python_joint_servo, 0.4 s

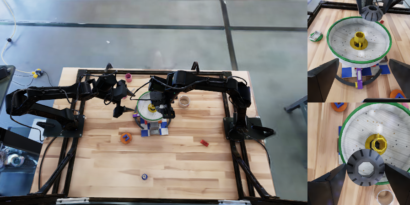R joints -8 111 107 -71 -5 -16, 52 -36 194, -4 25 -97, 99 13 -1, 58. L joints 22 68 41 -10 19 10, 76 112 183, -2 -81 -58, -100 -1 6, 79. Camera -314 6 1024, 42 0 -91, 1 -100 1
right.servo_j([-0.145, 1.940, 1.869, -1.240, -0.081, -0.276])
right.gripper.move(0.058)
left.servo_j([0.393, 1.189, 0.714, -0.173, 0.331, 0.175])
left.gripper.move(0.079)

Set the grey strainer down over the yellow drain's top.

right.servo_j([-0.173, 2.027, 1.997, -1.274, -0.086, -0.290])
right.gripper.move(0.017)
left.gripper.move(0.080)
